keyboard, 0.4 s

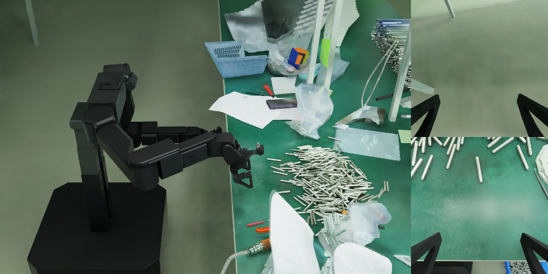R 159 1129 1394, 50 87 0, 0 0 -100, 99. L 87 1473 2053, 82 56 11, 2 16 -99, 99. Base. Camera 1212, 0 56 83, 100 0 0

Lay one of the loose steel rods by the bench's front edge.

L> x1 B 20 1 1.2
